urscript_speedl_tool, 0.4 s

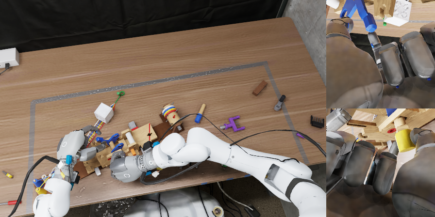R -153 1054 339, -40 63 66, 88 6 47, 21, tips -60 -148 231, -57 -177 232, -30 -145 134, -9 -147 131, 10 -153 122. L -217 1001 408, 53 76 38, -50 -8 86, 28, tips -61 149 223, -60 187 225, -30 153 127, -9 155 123, 10 161 115. Camera 1131, 0 88 47, 100 0 0

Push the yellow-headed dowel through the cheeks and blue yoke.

speedl(in_tool([-0.001, 0.000, 0.000, 0.00, 0.00, 0.00]), a=5) # right
rq_move(255) # right
set_thumb([0.000, 0.000, 0.000]) # right
set_index([0.000, 0.000, 0.000]) # right
set_middle([0.000, 0.000, 0.000]) # right
set_ring([0.000, 0.000, 0.000]) # right
set_little([0.000, 0.000, 0.000]) # right
speedl(in_tool([0.000, 0.000, 0.000, 0.00, 0.00, 0.00]), a=5) # left
rq_move(170) # left
set_thumb([0.000, 0.000, 0.000]) # left
set_index([0.000, 0.000, 0.000]) # left
set_middle([0.000, 0.000, 0.000]) # left
set_ring([0.000, 0.000, 0.000]) # left
set_little([0.000, 0.000, 0.000]) # left
